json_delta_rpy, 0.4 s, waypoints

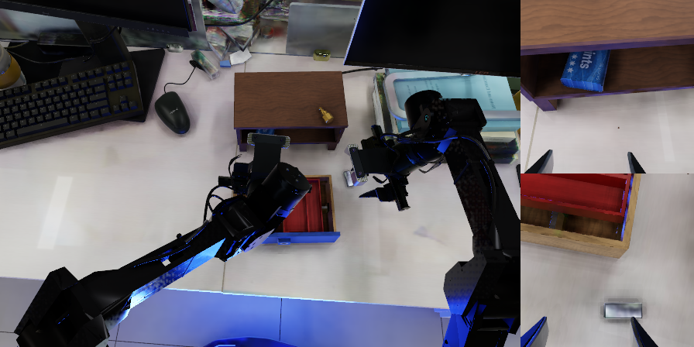R 427 -187 58, -12 50 -86, 97 26 1, 56. L 438 5 80, 77 -1 -63, -2 -100 -1, 48. Camera 145 -5 769, 37 3 -93, 7 -100 0

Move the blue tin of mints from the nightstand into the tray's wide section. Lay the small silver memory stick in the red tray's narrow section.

{"right": {"position": {"x": 0.2, "y": 1.8, "z": -0.4}, "rotation": {"roll": -1.0, "pitch": 0.4, "yaw": 1.0}}, "left": {"position": {"x": 31.1, "y": 15.9, "z": 6.7}, "rotation": {"roll": -1.0, "pitch": -9.9, "yaw": -3.0}, "grip": 0.55}}
